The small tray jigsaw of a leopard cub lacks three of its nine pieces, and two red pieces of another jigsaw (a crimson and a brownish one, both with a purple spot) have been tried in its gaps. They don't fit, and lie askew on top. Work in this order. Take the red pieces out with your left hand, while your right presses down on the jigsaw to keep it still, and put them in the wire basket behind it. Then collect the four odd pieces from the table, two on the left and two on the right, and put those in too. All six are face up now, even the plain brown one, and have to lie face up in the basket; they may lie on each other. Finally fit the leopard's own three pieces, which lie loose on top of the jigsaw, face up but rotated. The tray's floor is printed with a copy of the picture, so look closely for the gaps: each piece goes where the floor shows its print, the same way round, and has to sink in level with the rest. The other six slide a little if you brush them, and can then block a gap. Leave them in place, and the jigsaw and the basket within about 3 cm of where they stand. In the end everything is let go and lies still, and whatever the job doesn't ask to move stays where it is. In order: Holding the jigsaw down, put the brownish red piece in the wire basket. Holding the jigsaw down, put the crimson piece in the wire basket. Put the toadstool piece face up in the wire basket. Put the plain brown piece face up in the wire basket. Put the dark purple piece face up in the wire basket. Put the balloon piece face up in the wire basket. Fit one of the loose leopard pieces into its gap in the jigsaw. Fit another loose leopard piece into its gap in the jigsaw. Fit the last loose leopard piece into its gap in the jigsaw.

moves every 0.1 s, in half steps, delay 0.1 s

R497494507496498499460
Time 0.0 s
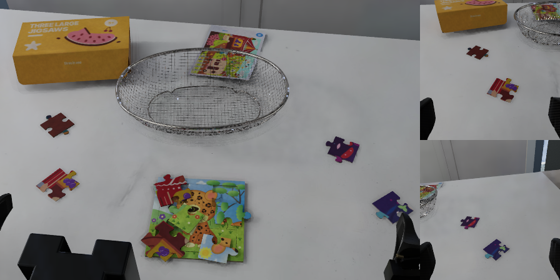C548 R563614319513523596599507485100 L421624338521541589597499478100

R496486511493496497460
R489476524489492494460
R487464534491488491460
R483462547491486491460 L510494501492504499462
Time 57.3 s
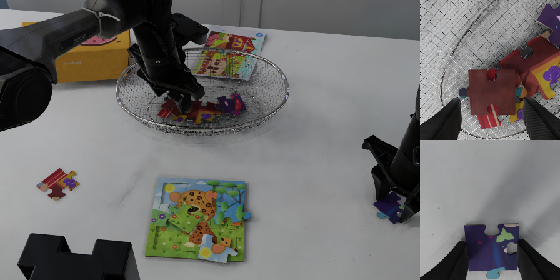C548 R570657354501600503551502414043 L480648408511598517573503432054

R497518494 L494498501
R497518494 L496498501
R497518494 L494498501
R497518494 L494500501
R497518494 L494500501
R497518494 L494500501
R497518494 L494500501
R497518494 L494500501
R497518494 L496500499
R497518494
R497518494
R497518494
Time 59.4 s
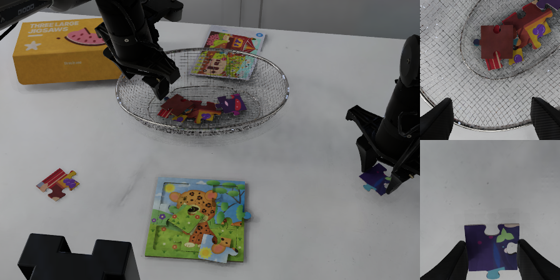C548 R562645361501600505558504418043 L470631398510598518575504434068

R446454532506488501500 L447494455493502505500
R439448539508484501500 L438496448491502507500
R450458530506488501500 L452496463495502505500
R450468530504488499500 L454500460494502503500
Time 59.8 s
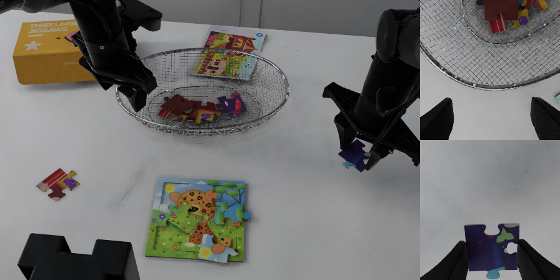C548 R552637368499599511565509424043 L460630390506599512575504434068

R442474535504486499500 L447504455494502503500
R433474542504484501500 L440508450494500503500
R448482530502488502500 L457504466
R448488530502488502500 L459516470500502502500
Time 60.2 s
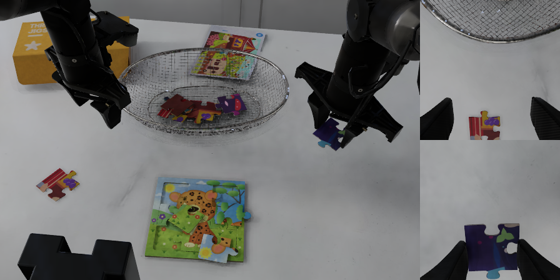C548 R544634374498599514570511429043 L452632382503600507575502434068

R442494535504486501500 L457526466500502502500
R431494542506484501500 L450536459
R444496532504488499500 L461526471500502500500
R444496532504488499500 L466534477
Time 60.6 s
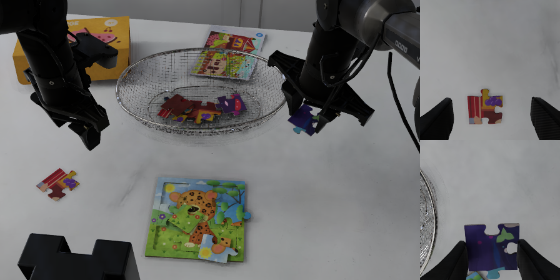C548 R534633380496598518575514435043 L444636374502600505576502435068

R439496537504486501500 L466544475500502500500
R432496544506484501500 L459556470
R448496532504488499500 L471542480
R446496532506486501500 L480532491502500500500
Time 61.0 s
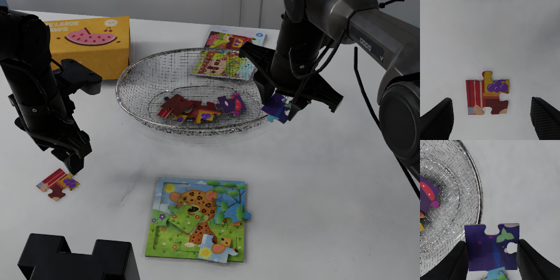C548 R524633387494598520579517441043 L438644369500600502576501435068

R440496535508484501500 L489528496500500500500
R434496544510482503500 L489534494
R448496532508484501500 L491530495
R444498532510484501500 L494526499498500500500
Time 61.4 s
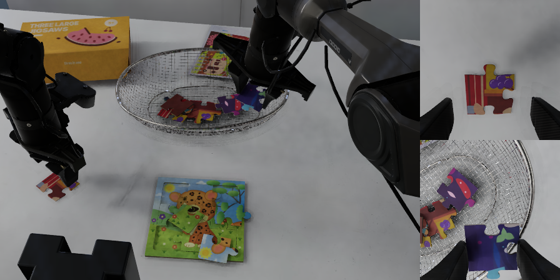C548 R514633394491596525583521448043 L435648367500600502576502435068

R439498537512482502500 L498520500
R430498545517482504500 L498518500
R446498534512484502500 L500516502
R448514534512484502500 L500514502498500500500
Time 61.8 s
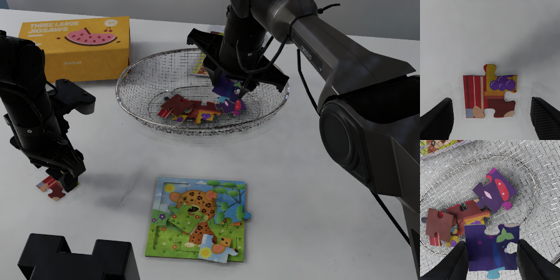C548 R504633400487594530587525457043 L435651367500600502576501435068

R450526534514484500500 L500512500
R453532535514484500500 L500510500
R456528531512486500500 L500506502
R471526522510484499500 L500506502
